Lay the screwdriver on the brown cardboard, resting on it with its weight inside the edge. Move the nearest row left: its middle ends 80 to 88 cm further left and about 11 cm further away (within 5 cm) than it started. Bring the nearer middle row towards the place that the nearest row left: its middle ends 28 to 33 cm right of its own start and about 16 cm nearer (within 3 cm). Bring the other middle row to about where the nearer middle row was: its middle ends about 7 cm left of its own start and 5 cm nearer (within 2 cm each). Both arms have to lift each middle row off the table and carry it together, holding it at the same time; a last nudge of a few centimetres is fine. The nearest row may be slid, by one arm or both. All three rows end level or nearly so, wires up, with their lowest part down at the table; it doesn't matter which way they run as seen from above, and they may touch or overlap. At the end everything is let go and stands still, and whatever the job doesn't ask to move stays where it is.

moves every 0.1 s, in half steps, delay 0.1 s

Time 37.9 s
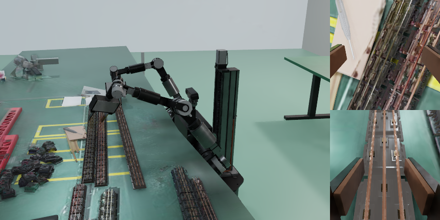C520 R420699826516561422402500480039e486649915 L400686723451583528581530551073e514658705 E500508

R508500473 L521500496495504493500
R506500481 L515500499497502495500
R504500480 L513502499496502497500
R505500477 L519500498495504495500
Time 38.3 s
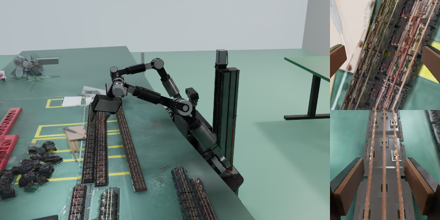C520 R421699821516561422402500480039e486649912 L405686723455585527583528548073e514658705 E500508

R506500473 L521500498495504495500
R506500473 L521502498495504495500
R506502473 L521502498495504493500
R504502480 L515502497497502495500
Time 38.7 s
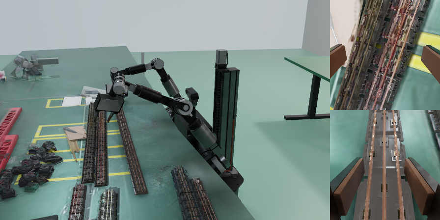C520 R422699816516561422402500480039e486648909 L409687722460588525586526544073e515658705 E500508

R504500480 L515502497496502497500
R505500475 L519500498495504495500
R506500473 L521502498495504495500
R506500473 L519504498495504495500
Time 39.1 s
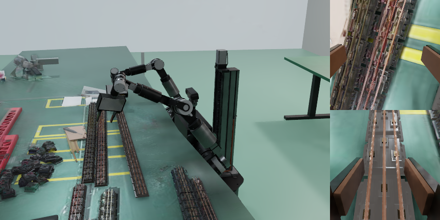C520 R423699811516561422402500480039e487648906 L413687722464590523588524542073e515658705 E500508

R506500473 L521500498495504495500
R504500482 L515502499497502495500
R504500482 L515502499497502495500
R505500475 L519502498495502495500
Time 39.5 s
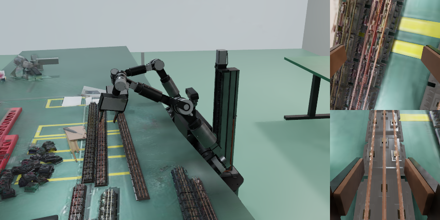C520 R424699806516561422402500480039e487649903 L417687721468593521590522539073e515657706 E500508

R506502473 L521502496495504495500
R506502473 L521502496495504495500
R506500473 L521504498495504495500
R504500480 L515502499496504497500
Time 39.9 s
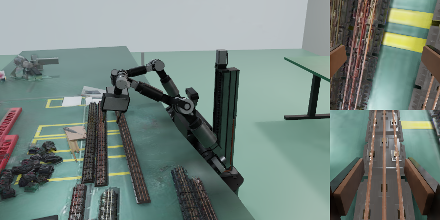C520 R425699800516561422402500480039e487649899 L422688721473595518591520535073e516657707 E500508

R504500480 L515502499497502495500
R505500475 L521504498495502493500
R506500473 L519504498495504495500
R506500473 L521502498495504495500
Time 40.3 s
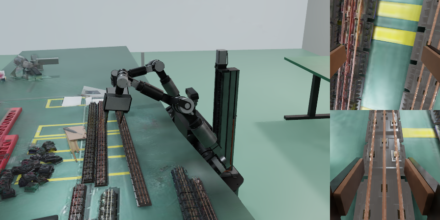C520 R426698795516561422402500480039e487649896 L426688720477596516593517533073e517657708 E500508

R505502475 L521502498495504495500
R504502480 L515502497495504497500
R504500480 L515504497495502495500
R505500475 L519504498495502495500e507496495
